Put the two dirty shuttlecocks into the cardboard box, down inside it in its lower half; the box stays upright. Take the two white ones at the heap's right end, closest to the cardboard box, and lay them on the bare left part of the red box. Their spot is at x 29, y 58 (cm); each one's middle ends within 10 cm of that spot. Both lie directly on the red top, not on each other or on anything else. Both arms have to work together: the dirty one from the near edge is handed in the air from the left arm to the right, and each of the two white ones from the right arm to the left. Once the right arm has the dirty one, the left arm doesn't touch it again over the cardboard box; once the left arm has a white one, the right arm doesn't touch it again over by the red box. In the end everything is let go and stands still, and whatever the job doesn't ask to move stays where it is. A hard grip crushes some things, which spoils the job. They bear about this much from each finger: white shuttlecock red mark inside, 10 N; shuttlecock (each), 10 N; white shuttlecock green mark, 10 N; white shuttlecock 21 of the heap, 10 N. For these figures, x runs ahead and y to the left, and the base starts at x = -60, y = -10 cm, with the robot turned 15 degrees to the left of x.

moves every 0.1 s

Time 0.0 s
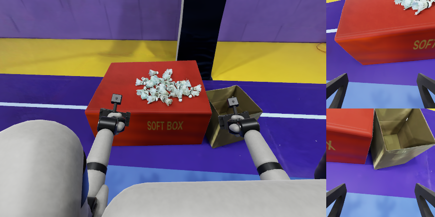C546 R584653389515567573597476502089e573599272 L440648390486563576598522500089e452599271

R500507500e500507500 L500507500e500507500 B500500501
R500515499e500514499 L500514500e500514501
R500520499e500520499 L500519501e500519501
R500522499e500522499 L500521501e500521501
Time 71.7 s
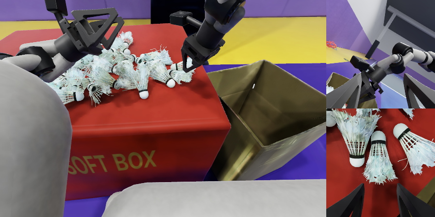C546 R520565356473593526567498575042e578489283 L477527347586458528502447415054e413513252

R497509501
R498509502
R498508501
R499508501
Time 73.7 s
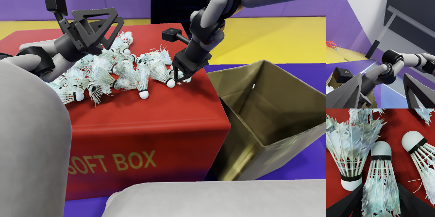C546 R515577360472593526566499575042e574494291 L477527347586458528502447415054e413513252

R501507500
R502505501
R502504500
R502503500
R502503500
R502503500
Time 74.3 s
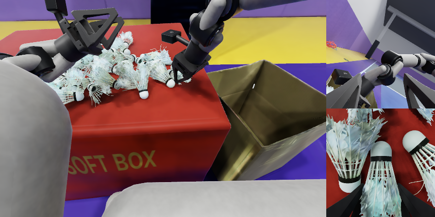C546 R515578360473593526566498575042e574495291 L477527347586458528502447415054e413513252

R502502500
R501502500
R501502500
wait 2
R500501500500500500488
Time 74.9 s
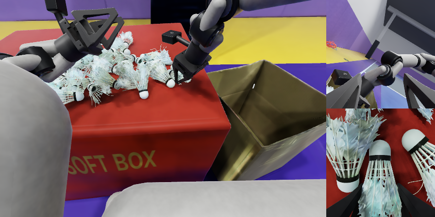C546 R515578360473593526566498575040e574495291 L477527347586458528502447415054e413513252

R500501500500500500488
R500501500500500500494
hold
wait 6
R500501500500500500506
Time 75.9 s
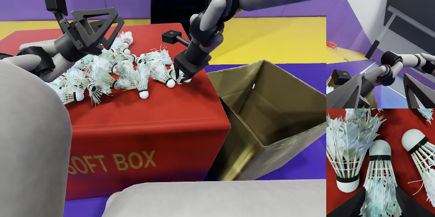C546 R515578360473593526566498575032e574495291 L477527347586458528502447415054e413513252

R500501500500500500506
hold
hold
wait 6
R500501500500500500493
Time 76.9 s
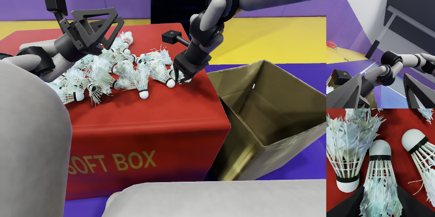C546 R515578360473593526566498575034e574495291 L477527347586458528502447415054e413513252

R500501500500500500493
hold
hold
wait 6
R503490497 L500501499500501500489
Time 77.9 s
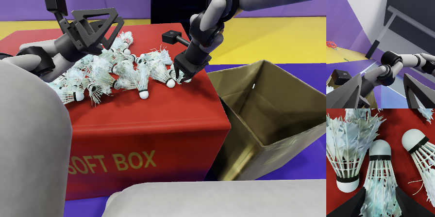C546 R515578360473593526566498575030e575494291 L477527347586458528502447415052e413513252

R506480495 L500501499500501500489
R505472494501500504500 L500501499500501500494
R502470493501500508500
R497474493501500513500
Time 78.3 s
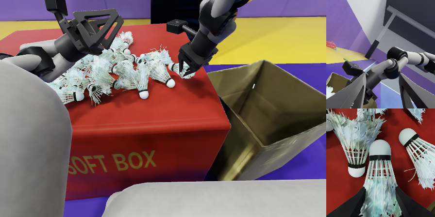C546 R516569357467591526566502576030e579491286 L477527347586457528501447415043e413513252

R491475494502500517500
R487478494503499521500
R486479494503499523500
R487481494502500523500
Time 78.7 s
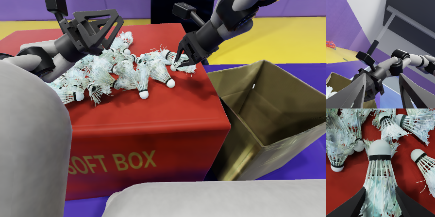C546 R511561355442576529561517577030e588492280 L477527347586457528501447415043e413513252

R486483494501500523500
R485482494502499524500
R486481494502499524500
R487482494502499523500
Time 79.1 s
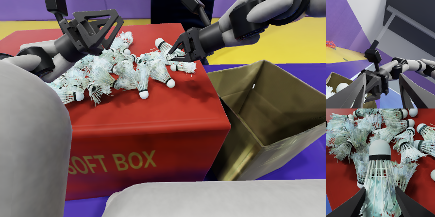C546 R504554353420552529551534579030e595496277 L477527347586457528501447415043e413513252

R486482495502499523500
R486482494502499523500
R486482494502499523500
R486482494501499524500
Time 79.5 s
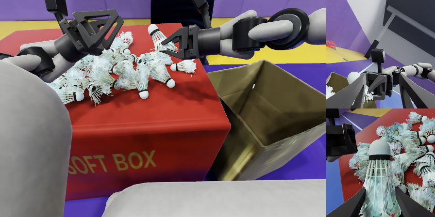C546 R498546350407522529536546581030e600502277 L477527347586457528501447415043e413513252

R487483494501499524500
R487484494502499523500
R486483494502498523500
R485483494502498523500
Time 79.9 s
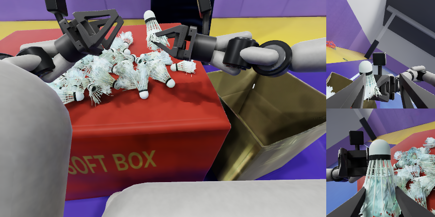C546 R493539348405489528518552583030e602510282 L477527347586457528501447415043e413513252

R483483492502498523500
R485485492501498520500
R487487494501498517500
R491490497501498512500
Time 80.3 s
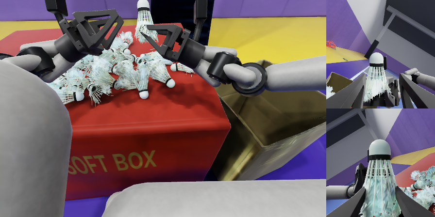C546 R488534346410465525503553585030e600519289 L477527347586457528501447415043e413513252

R493493497500498508500
R498495499500499505500
R499497500
hold
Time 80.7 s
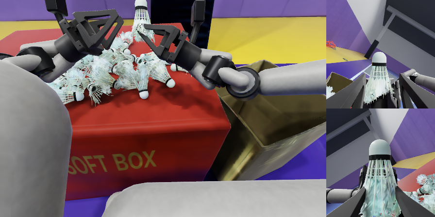C546 R486533345412460524499553585030e600521291 L477527347586457528501447415043e413513252

R499497500
R500497500
R500498501
hold
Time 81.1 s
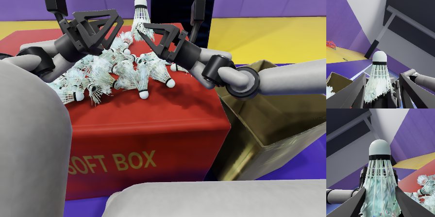C546 R486532345412459524499553585030e600521291 L477527347586457528501447415043e412513252

hold
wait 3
L508497504501500501500
L516494508503500501500
L521491508503500501500
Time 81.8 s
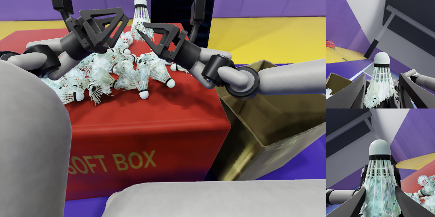C546 R486532345412459524498553585030e599521291 L481527349586457527501447415043e412515254

L519491506
L512492505
L511491503
L510493503
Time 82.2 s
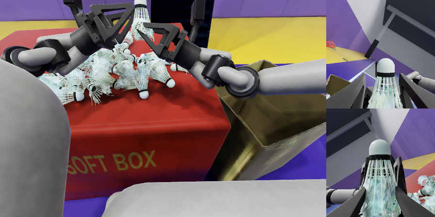C546 R486532345412459524498553585030e599521291 L485525351586458527501447415043e412517256

L510492502
L509493502
L508493502
L508493501
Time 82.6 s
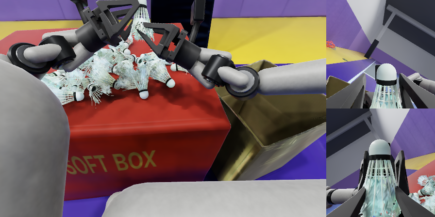C546 R486532345412459524498553585030e599521291 L488524352586458527501447415043e412518258

L507494501
L505494501
L504495501
L503496500
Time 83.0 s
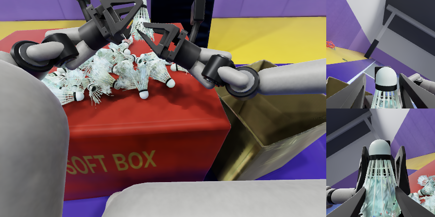C546 R486532345412459524498553585030e599521291 L490523352586458527501448415043e412518259

L502496500
L501496500
L501497500
L501497500
L501498500
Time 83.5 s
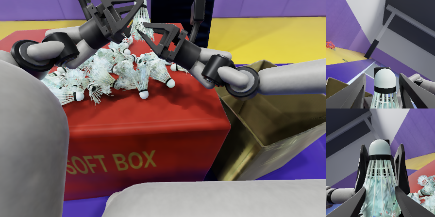C546 R486532345412459524498553585030e599521291 L490522352586458527501448415043e412518259

hold
hold
hold
hold
L500500499501500500478
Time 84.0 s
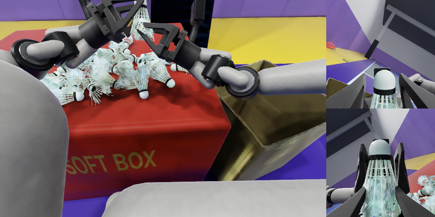C546 R486532345412459524498553585030e599521291 L490522352586457527501449414037e412518259

L500499498500500500478
L500500498500500500490
hold
hold
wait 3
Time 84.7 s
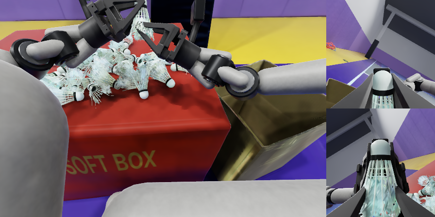C546 R486532345412459524498553585030e600521291 L490521352587458527502449414022e412518258

R501501499500500499521
R501501499500500499521 L500500500
R509505498500500499512 L496502501499499501500
R516508496 L492504501498498502500
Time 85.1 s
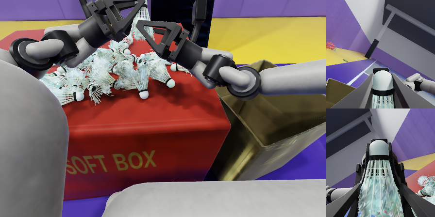C546 R488532345412459524498553585050e600521289 L490521351587458527502449414022e412516257

R523513496500500496500 L483505501495496506500
R526516496501499493500 L476507500492494509500
R524515501503497488500 L465510500489490514500
R520512505504495483500 L458512499487489516500
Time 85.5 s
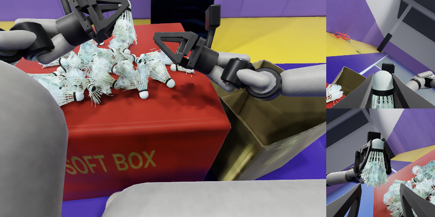C546 R496538344407469520501552586050e604517283 L480523351589475539518441421022e414509249

R516510510505495480500 L453511499487488517500
R512507512506495478500 L452511500487487517500
R510506512506494477500 L451510500487486517500
R509506512506493478500 L452508499487487517500
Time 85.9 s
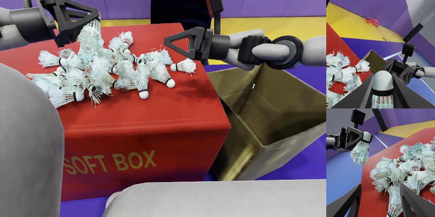C546 R502542350401499512510543590050e603509279 L462528350583505556545435439022e418500238

R508506511506493478500 L452509499487488517500
R506507510505493477500 L452510498487488518500
R506506510505493477500 L452511498487488518500
R507506511505493478500 L452510498487487517500
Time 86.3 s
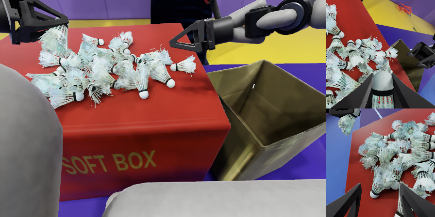C546 R506546355405530504514532594050e598502281 L444532349568535565569439461022e420496234

R507507511505493478500 L452510498487487517500
R507508511505493477500 L452511497486488517500e496504505
R506506511505493477500 L451513497486488517500e494507509
R506506511505493478500 L457511498487489516500
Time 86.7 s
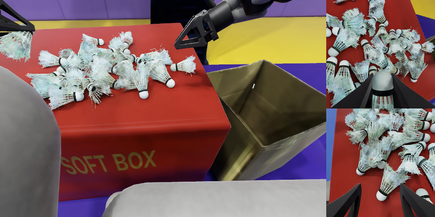C546 R509549360419559499513521597050e590497284 L423536347543562565588454486022e420497236

R507507511505493478500 L458510498487489516500
R507508511505494478500 L455511498487488516500
R507507511505494477500 L454517496485488516500
R508508511504493477500 L456516497486489515500
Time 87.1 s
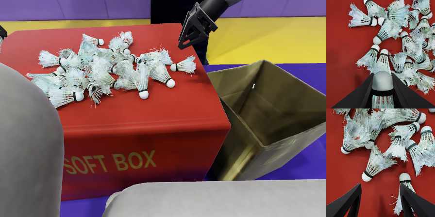C546 R513552365441581498509509599050e580493287 L405538346515581557597476508022e417500243

R508509511504494477500 L455515498487490514500
R508510511504494477500 L455517497487490514500
R504513513503495481500 L455522499490492510500
R500517515503496484500 L455525500492494507500
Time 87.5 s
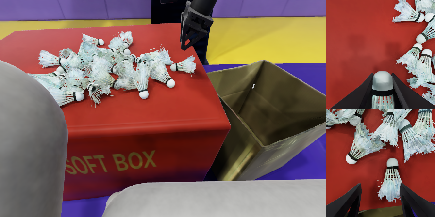C546 R515555371467594501502500600050e569492291 L385543345492589545597497523022e413506252

R497521514501498489500 L452530500495496503500
R494524512500499494500 L454534502497499500500
R496520509499500497500 L451538501497499499500
R497515507 L452539501498499498500
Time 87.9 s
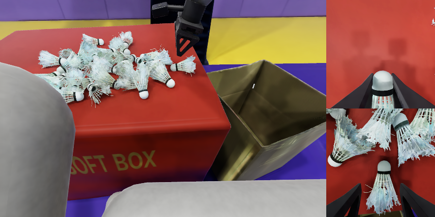C546 R513562376474597500500500600050e562495295 L364554345488590542597501525022e411515259

R499508504 L456539501498500497500
R500504501 L458536503
L470533505
L479531506
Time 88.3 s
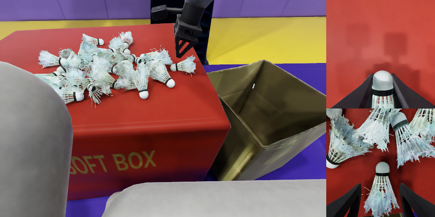C546 R512564376474597500500500600050e561496296 L347566345488590541597501526022e411523267

L490530504
L497529502
L499523501
L499519499
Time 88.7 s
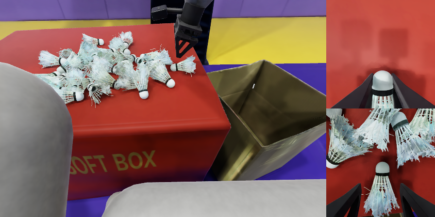C546 R513564376474597500500500600050e561496296 L346576346490590541597499525022e411527270

L499512499
L499509498
L498503499
L498502499
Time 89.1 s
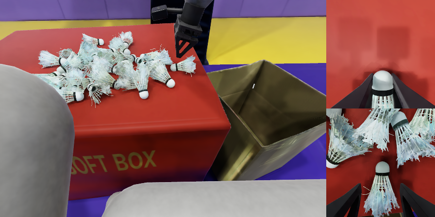C546 R513564376475597500500500600050e561496296 L346578346491591541597499525022e411528270

L499502499
L499502499
L498502499
L498502499
L499502500
L500502500
hold
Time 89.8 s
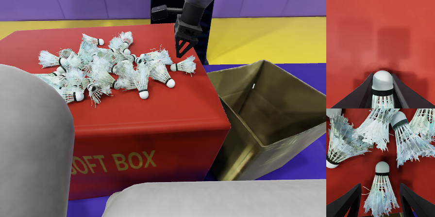C546 R513564376475597500500500600050e561496296 L346578346490590541597499525022e411528269

L500502499
hold
hold
hold
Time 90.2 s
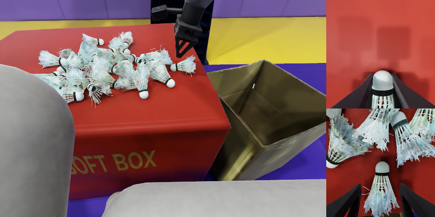C546 R513564376475597500500500600050e561496296 L346579346490591541597499525022e411529269

hold
R499510500501501500481 L500500500500500500514
R498520500501501500481 L500500500500500500514
R496527498499501501490 L501496498500500500508
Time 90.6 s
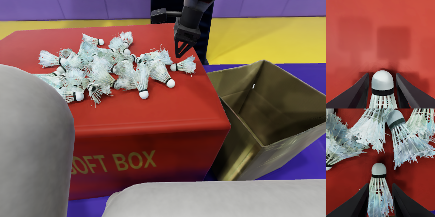C546 R512567377475597503502497600030e561497297 L346578346490590541597499525035e411528269

R496528498 L501491496
R495524498 L501485491
R494519497 L502483490
R495514497 L501488490
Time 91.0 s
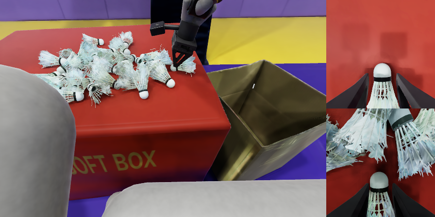C546 R511575377475597503502498600030e561500300 L346571344490590543597499525035e410525266

R497510498 L502492491
R499508498 L503493493
R499507498 L502493493
R499506499 L502494494
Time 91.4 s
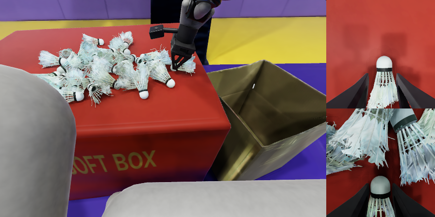C546 R510577377475597503502498600030e561501300 L346568342489590542597500525035e410522264

R499505498 L503495495
R499505498 L502498496
R500504499 L503498496
R499505499 L503498495
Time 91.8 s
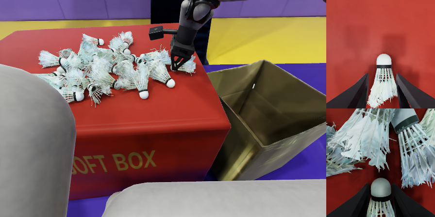C546 R510578377474597503502498600030e561502300 L346566341489590542597500525035e410521263

R499505499 L502497495
R499505498 L502499496
R500503499 L503502498
R500503499 L502503498
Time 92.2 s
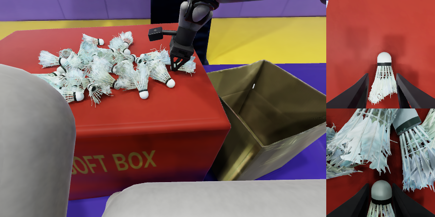C546 R509578377474597502502498600030e561502301 L346564340489590542597500525035e410520262

R500503498 L502503498
R500503498 L503503498
R501502499 L503503498
L502502499
hold
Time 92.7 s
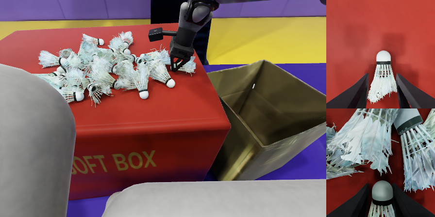C546 R509579377474597502502499600030e561502301 L347565340489590541597500525035e410520262

hold
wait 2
R500501500500500500491
R500501500500500500491
R499501500500500500495
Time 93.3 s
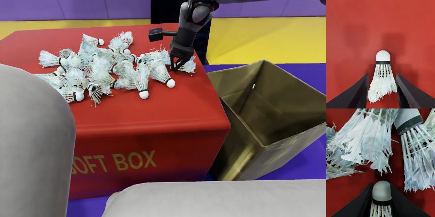C546 R509579377474597502502499600023e561502301 L347565340490590541597500525035e410520262

hold
hold
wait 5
R503489500 L513488500500500500530
R506478500 L527474500500500500530
